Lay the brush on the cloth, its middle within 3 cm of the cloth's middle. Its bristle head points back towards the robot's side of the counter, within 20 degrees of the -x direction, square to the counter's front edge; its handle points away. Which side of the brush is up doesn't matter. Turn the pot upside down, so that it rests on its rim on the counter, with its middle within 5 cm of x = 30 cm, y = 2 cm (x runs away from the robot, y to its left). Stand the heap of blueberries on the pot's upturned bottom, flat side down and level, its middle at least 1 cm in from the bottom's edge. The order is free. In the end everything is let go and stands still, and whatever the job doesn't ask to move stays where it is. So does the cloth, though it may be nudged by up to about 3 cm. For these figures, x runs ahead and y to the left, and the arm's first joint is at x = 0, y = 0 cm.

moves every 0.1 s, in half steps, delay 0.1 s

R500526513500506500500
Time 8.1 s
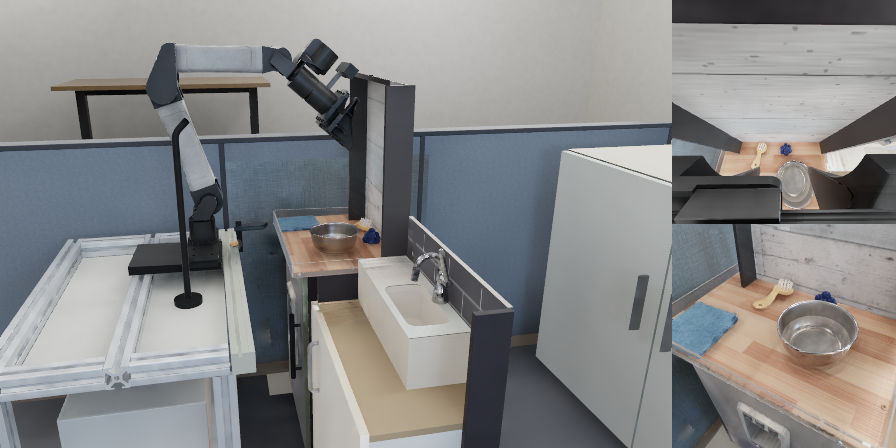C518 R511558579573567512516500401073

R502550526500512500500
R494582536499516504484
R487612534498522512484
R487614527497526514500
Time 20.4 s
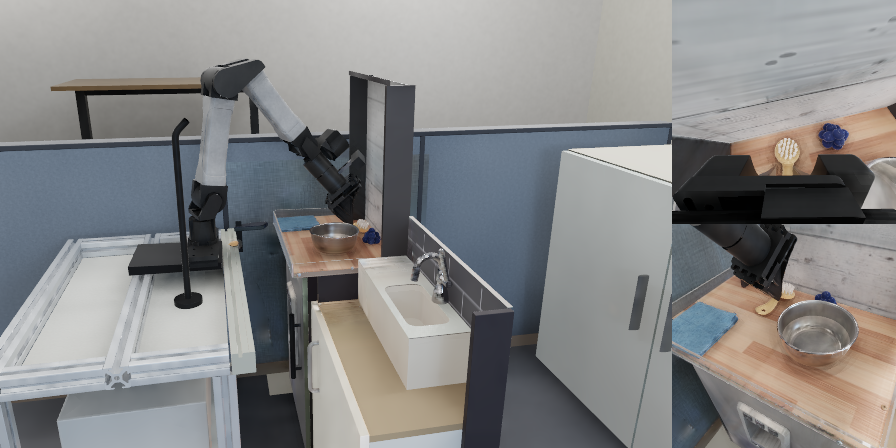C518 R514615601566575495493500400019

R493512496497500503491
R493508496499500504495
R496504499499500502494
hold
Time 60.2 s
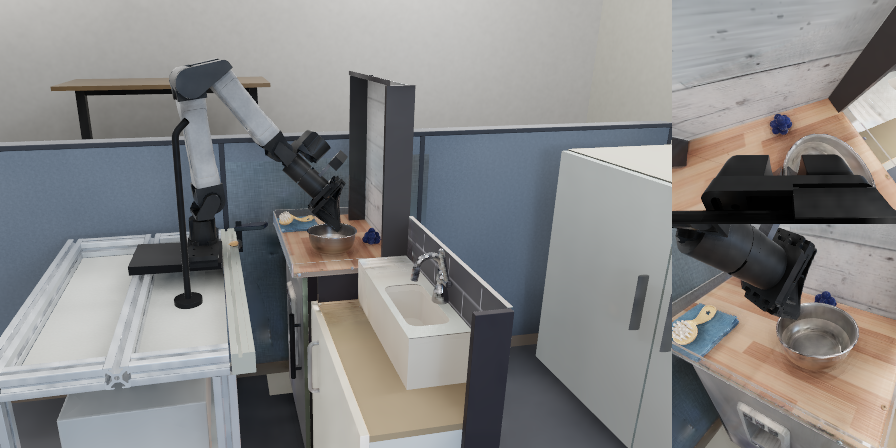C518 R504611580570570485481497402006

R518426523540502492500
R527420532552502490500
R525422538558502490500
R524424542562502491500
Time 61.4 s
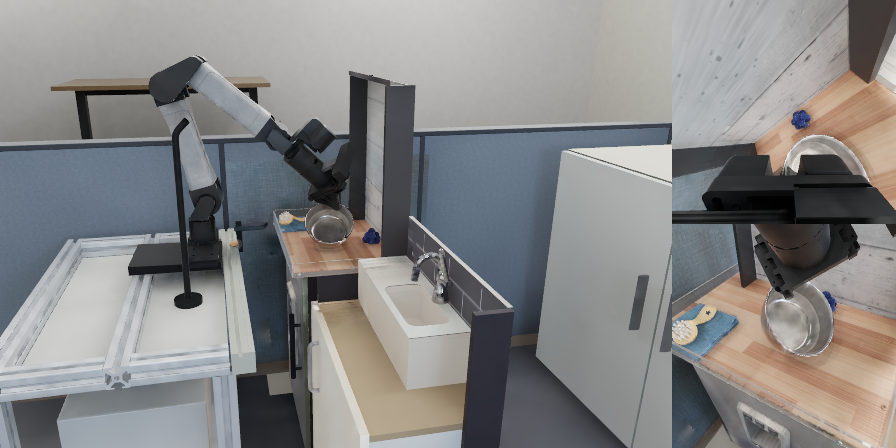C518 R505597584565569531472560425006

R492462535562498504500
R489470534561496508500
R487474532560496509500
R488472530559498511500
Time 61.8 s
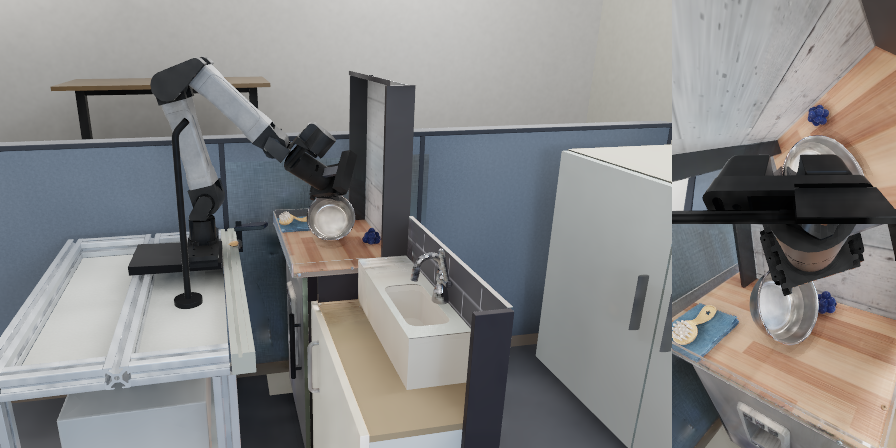C518 R506593588566556551471581448005

R486470529561498512500
R484470528561498512500
R485476525559498513500
R484480522556498516500
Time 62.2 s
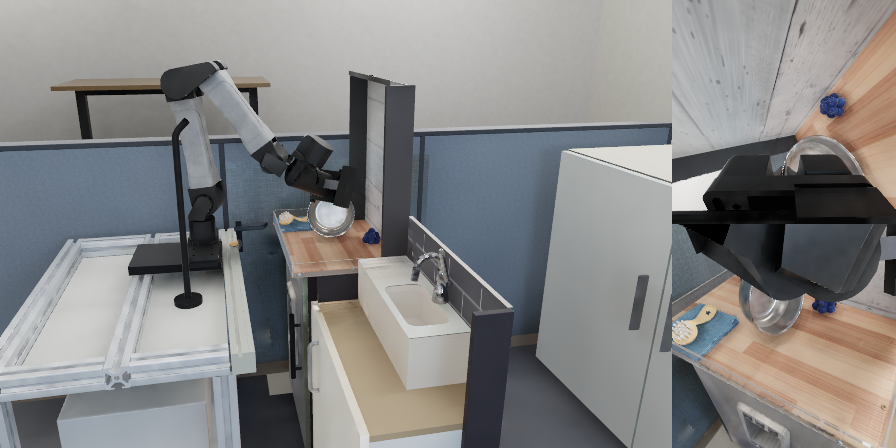C518 R506591591565540564471592472005

R485492518545498517500
R487500515537498516500
R491510508525498513500
R494516500516500509500
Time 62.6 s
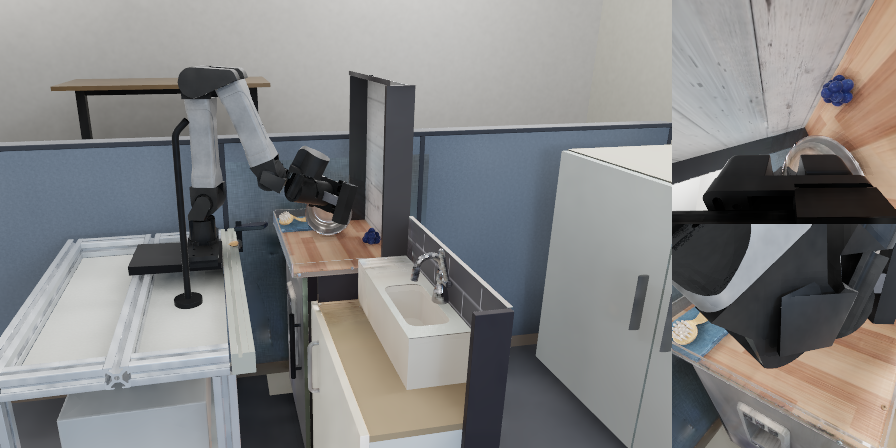C518 R505593593563531572466593489005

R495512490511500506500
R496516482504500506500
R496520469503502505500
R496520461
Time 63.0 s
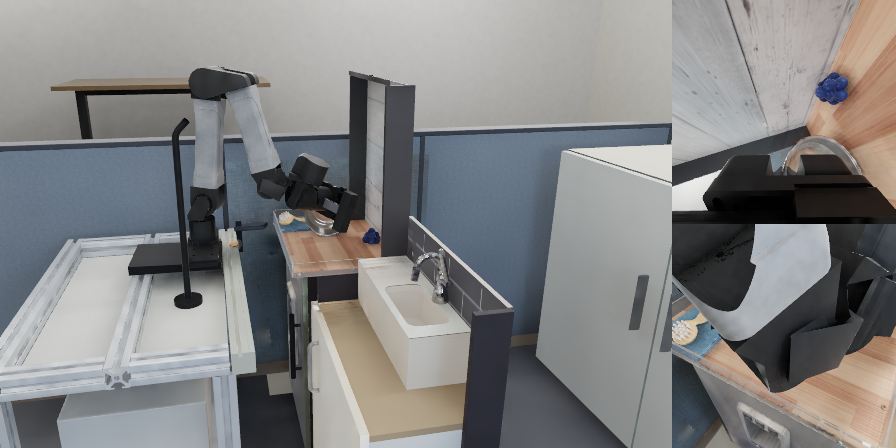C518 R505593591562527573465594495005

R498524455497500503508
R500524456
R500526456492498497514
R503530453490500492500
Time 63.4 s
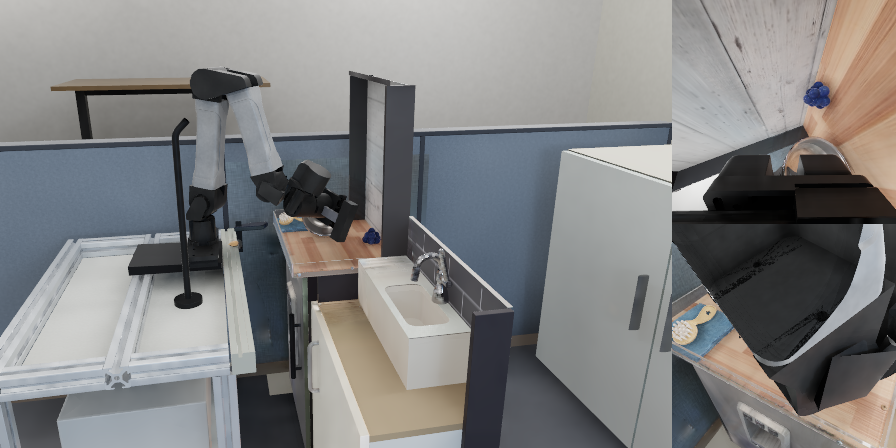C518 R504595584561528574461592498008

R505530453488500492496
R509516454490496486490
R513514456483492482506
R518520453476492477506
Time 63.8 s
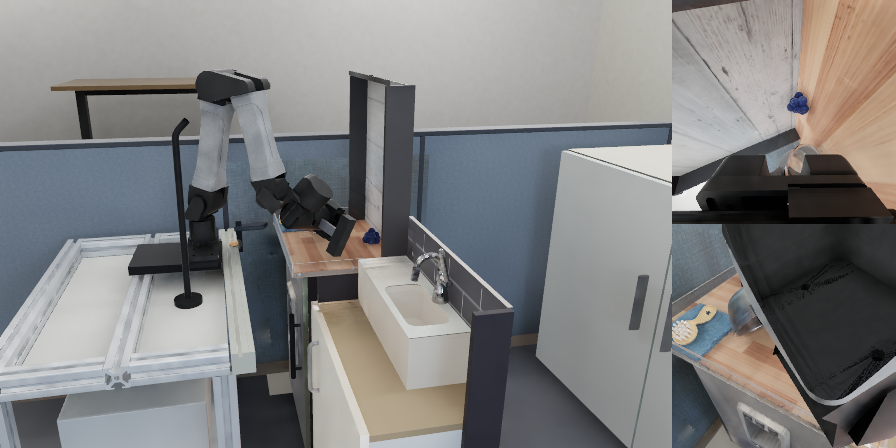C518 R503602576560531574456590498012

R519514462466484470519
R522508467460480463517
R521504475454474455522
R522504480453474453514
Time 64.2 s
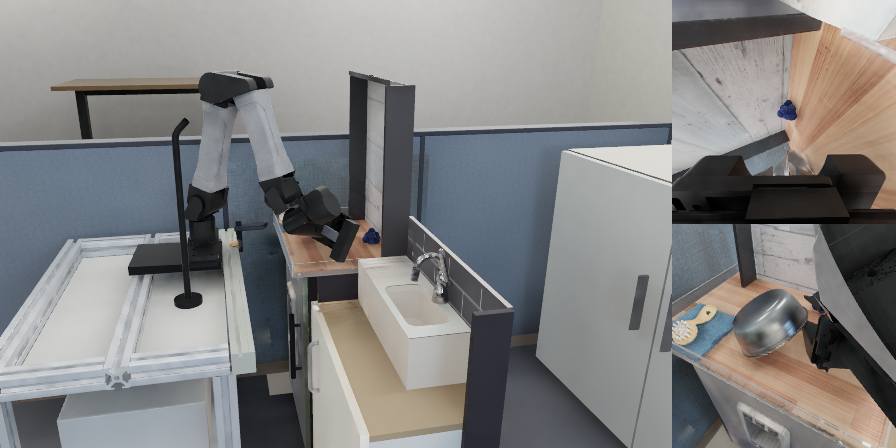C518 R503605572555536575461591484039

R518508483450472454524
R517512487449472458514
R518518485448474461518
R520520485447472463507
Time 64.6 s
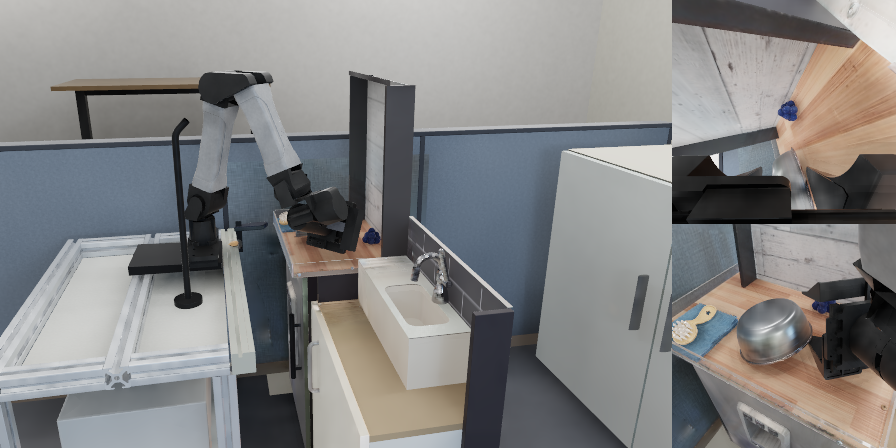C518 R502607572551542575477591465067

R518514478449474470507
R518508470452478473500
R519488462454480472500
R518468460455480470500
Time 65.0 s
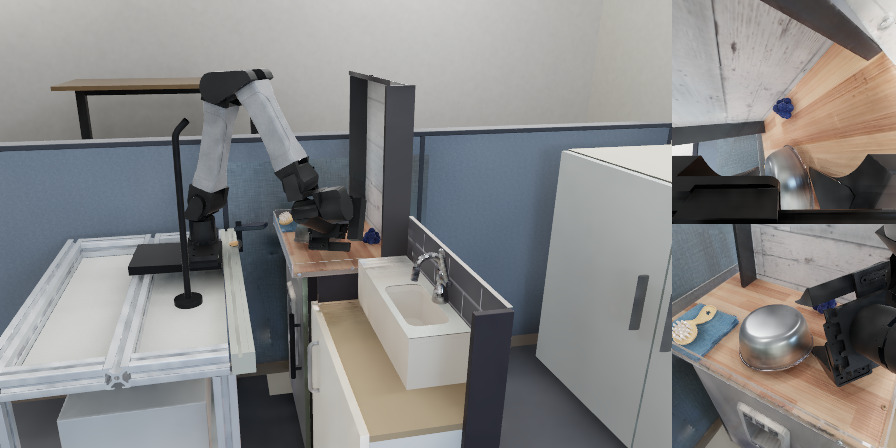C518 R500609571544552573485584448074

R520448458458480463500
R524432460460480457500
R527436465467482460500
R523446470472486465500
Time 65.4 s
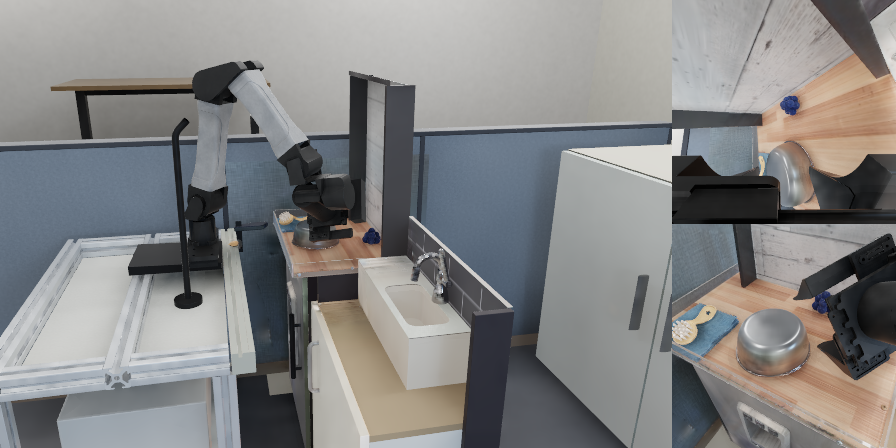C518 R499602568542557571500578438074

R522464473477492473500
R520472479482496479500
R521476482484498484500
R521476482486500485500
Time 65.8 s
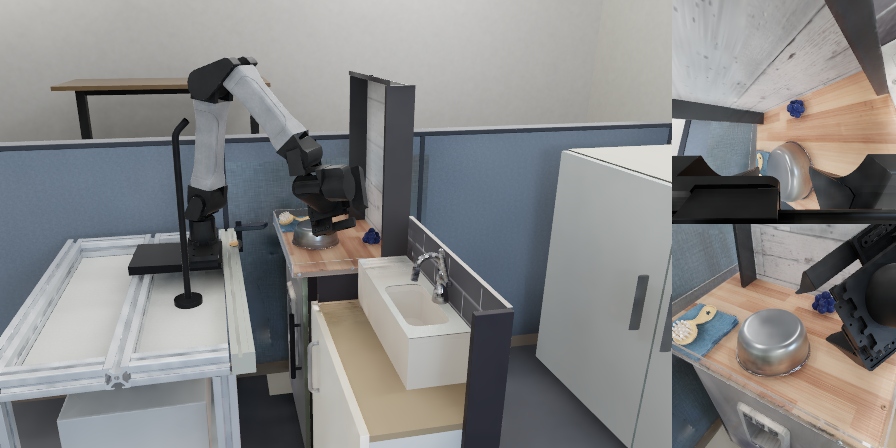C518 R500601567542557571506576435074

R520476484485500487500
R520476484485500487500
R518480485489500488500
R509488492494500494500
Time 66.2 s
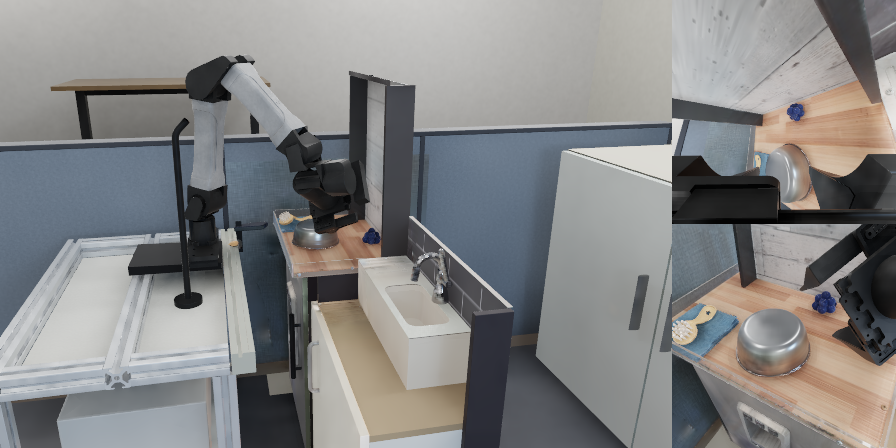C518 R501598566545558568509573432074

hold
hold
hold
hold
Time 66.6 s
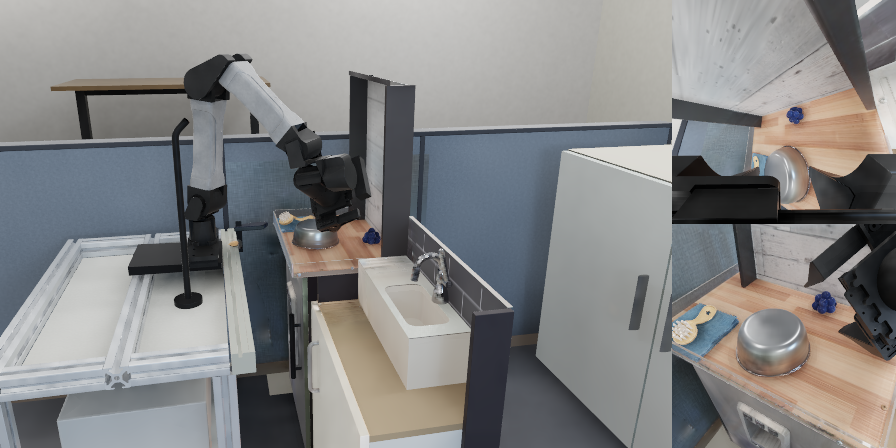C518 R502598565546559567511571431074

hold
R501502504493500496500
R499504508485502493500
R499510515476504490500
R489524526472506495500
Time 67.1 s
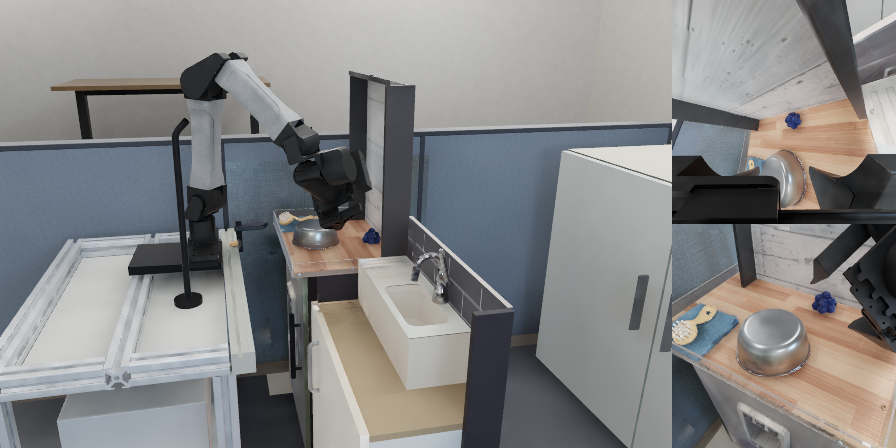C518 R505595564552560561517563424074

R489534532469508498500
R492538529467512497500
R503540528465514497495
R508542526465516499495
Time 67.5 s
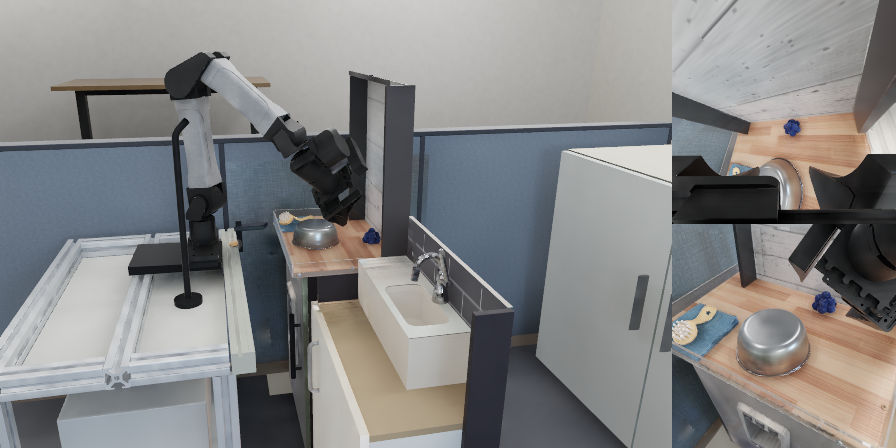C518 R507596569560563548523544413071

R517544525463518498500
R522546522461520497500
R528544518463520496500
R525544513467520497500
